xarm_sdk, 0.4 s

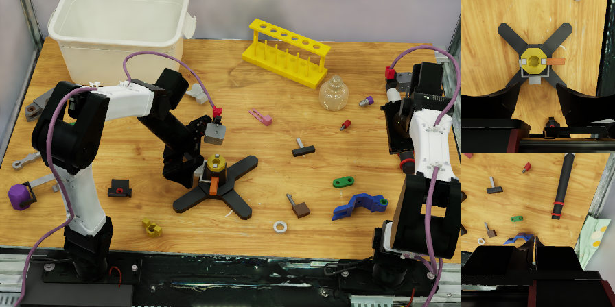R 239 -327 156, 56 9 -82, 17 -99 1, 0. L 240 108 67, -7 -60 -80, -100 9 2, 83. Camera -668 0 1199, 64 2 -77, 3 -100 0
right.set_servo_cartesian([239.3, -326.6, 156.4, 179.6, -34.6, 10.1])
right.set_gripper_position(0)
left.set_servo_cartesian([240.5, 108.5, 66.9, 178.6, -37.2, -94.1])
left.set_gripper_position(792)

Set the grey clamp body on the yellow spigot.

right.set_servo_cartesian([239.3, -326.6, 156.6, 179.7, -34.6, 10.1])
left.set_servo_cartesian([268.9, 151.0, 99.9, 183.3, -38.9, -82.0])
left.set_gripper_position(840)
